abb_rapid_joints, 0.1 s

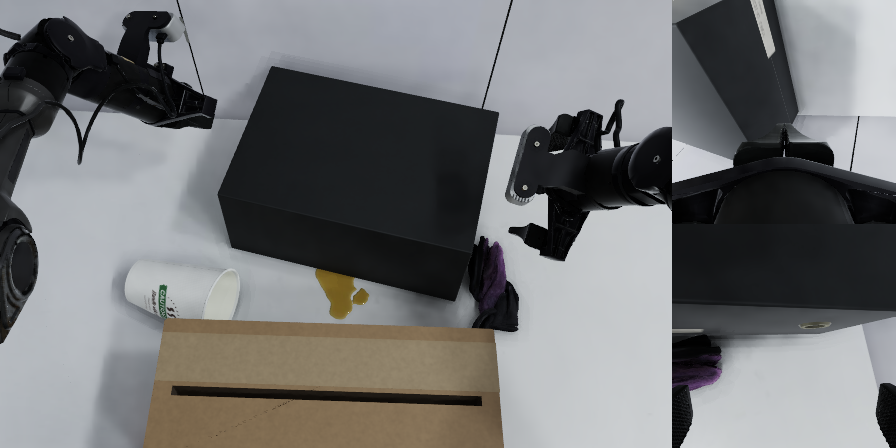R joints 6 107 -74 31 30 -97, 459 -195 129, 46 34 -82, 89 -26 38, 100. L joints 0 136 -119 -38 63 35, 549 198 133, 30 -54 -79, 41 82 -40, 0. Camera 2 18 815, 51 2 -86, 3 -100 0
T_ROB_R: MoveAbsJ [5.9,107.4,-74.0,31.4,30.4,-96.6], vmax, fine, tool0;
T_ROB_R: g_MoveTo 99.8;
T_ROB_L: MoveAbsJ [0.2,135.9,-118.9,-38.4,62.8,35.4], vmax, fine, tool0;
T_ROB_L: g_MoveTo 0.0;

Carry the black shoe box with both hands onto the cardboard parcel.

T_ROB_R: MoveAbsJ [8.9,113.2,-72.7,36.5,23.7,-101.3], vmax, fine, tool0;
T_ROB_L: MoveAbsJ [-1.8,138.1,-112.4,-41.5,54.5,39.8], vmax, fine, tool0;
